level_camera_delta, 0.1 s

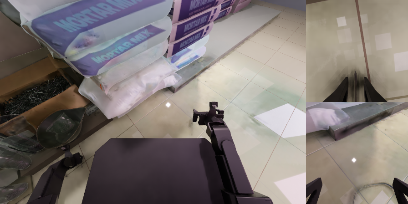R 291 507 234, 8 52 85, 99 -13 -2, 99. L -503 756 -10, -11 97 21, 87 -1 50, 21. Base. Camera 770, 0 87 50, 100 0 0

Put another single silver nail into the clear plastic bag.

R500500500500500500500 L500500500500500500498 B500500500
